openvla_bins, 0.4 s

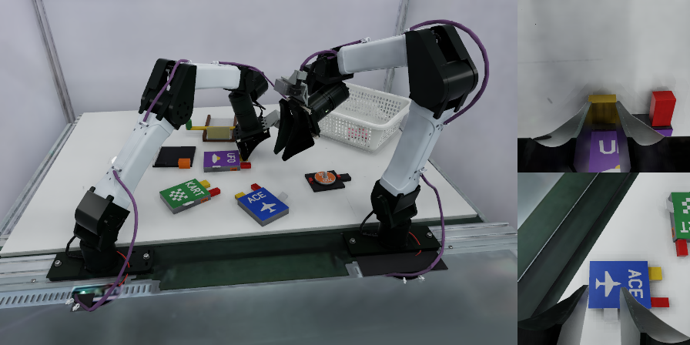R 50 -50 851, -77 62 -18, -54 -47 70, 31. L -35 -54 1130, 28 78 57, 10 56 -82, 24. Camera 607, 0 -83 -56

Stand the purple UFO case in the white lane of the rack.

145 77 132 147 147 133 115 124 94 106 136 124 124 0
